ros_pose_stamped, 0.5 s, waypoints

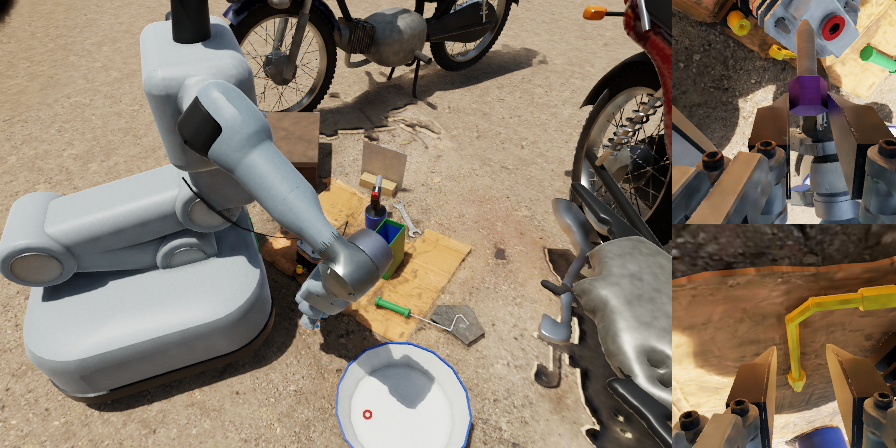R 245 -154 28, 38 52 -77, -62 76 21, 27. L 148 72 241, 29 -53 -80, 86 -21 46, 19. Camera -20 -871 1109, 24 66 -71, 94 -35 0
right_pose: {position: {x: 0.2446, y: -0.1536, z: 0.0278}, orientation: {x: -0.283, y: 0.896, z: 0.203, w: 0.275}}
right_gripper: {position: 0.0274}
left_pose: {position: {x: 0.1478, y: 0.0716, z: 0.2407}, orientation: {x: 0.777, y: 0.543, z: -0.032, w: 0.317}}
left_gripper: {position: 0.0189}

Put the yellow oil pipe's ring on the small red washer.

right_pose: {position: {x: 0.2477, y: -0.1507, z: 0.0187}, orientation: {x: -0.282, y: 0.897, z: 0.203, w: 0.274}}
right_gripper: {position: 0.0261}
left_pose: {position: {x: 0.1486, y: 0.0714, z: 0.2415}, orientation: {x: 0.777, y: 0.542, z: -0.032, w: 0.317}}
left_gripper: {position: 0.0000}
